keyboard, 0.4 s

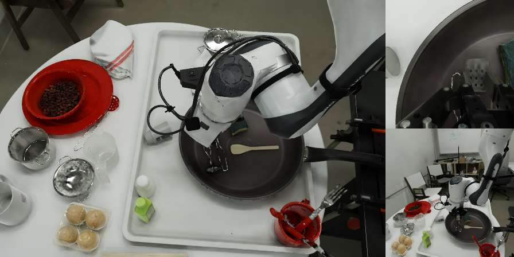R 50 733 379, -3 97 24, 99 -1 15, 25. Camera 785, -1 89 45, 100 1 0

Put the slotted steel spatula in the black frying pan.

> d1 f11 x25
